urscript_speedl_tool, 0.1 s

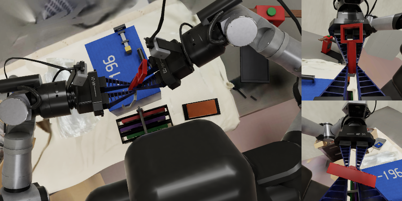R -39 773 172, -84 36 -40, -29 32 90, 19. L -50 786 165, 98 7 19, 21 -35 -91, 19. Camera 1110, 0 99 17, 100 0 0

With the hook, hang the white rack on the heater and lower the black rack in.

speedl(in_tool([-0.003, 0.000, 0.002, 0.00, 0.00, 0.00]), a=5) # right
rq_move(255) # right
speedl(in_tool([0.000, 0.000, 0.000, 0.00, 0.00, 0.00]), a=5) # left
rq_move(255) # left
